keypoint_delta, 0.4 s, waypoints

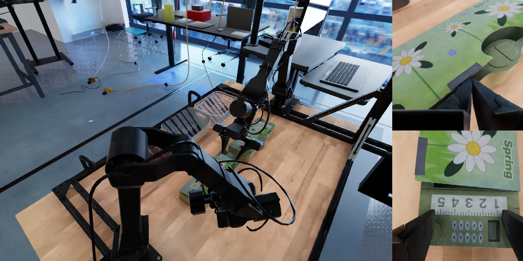R 128 573 550, -33 84 -43, -79 0 61, 56. L 63 567 389, -15 62 77, 98 0 19, 0. Camera 629, 0 64 77, 100 0 0

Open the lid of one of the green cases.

R500505499509507506502507512 L481461515499500500499500500
